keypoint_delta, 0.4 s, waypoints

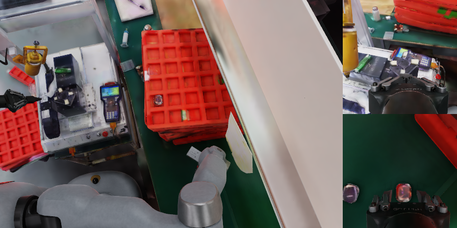R 137 1150 78, -1 100 1, 55 0 84, 54. L -557 943 342, 63 71 33, 46 1 -89, 0. Camera 1168, 0 96 28, 100 0 0

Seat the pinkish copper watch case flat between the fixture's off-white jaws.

R501506499503500502498500495
